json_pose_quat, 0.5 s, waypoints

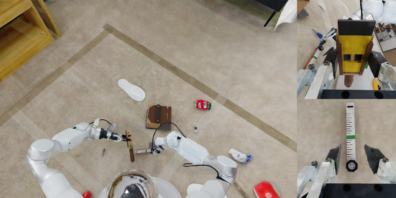R 366 -68 57, -4 51 -86, 100 8 1, 41. L 398 65 251, -13 -96 -26, -55 -15 82, 44. Camera 80 -30 1531, 43 -2 -90, -1 -100 2
{"right": {"position": [0.366, -0.068, 0.057], "rotation": [0.191, -0.653, -0.710, -0.180], "gripper": 0.041}, "left": {"position": [0.398, 0.065, 0.251], "rotation": [0.597, 0.747, -0.265, 0.128], "gripper": 0.044}}

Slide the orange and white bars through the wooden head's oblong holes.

{"right": {"position": [0.366, -0.061, 0.016], "rotation": [0.188, -0.650, -0.714, -0.177], "gripper": 0.035}, "left": {"position": [0.398, 0.066, 0.252], "gripper": 0.000}}
